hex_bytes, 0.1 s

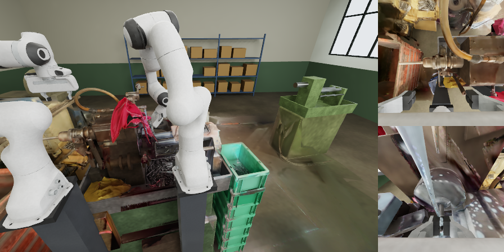R -265 496 926, -66 71 -24, -23 12 97, 5. L -667 250 771, 0 100 -1, 98 0 22, 78. Camera 570, 0 47 88, 100 0 0

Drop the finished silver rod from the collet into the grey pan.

7C88027C27A67FE7A5FFF800800800800800800000
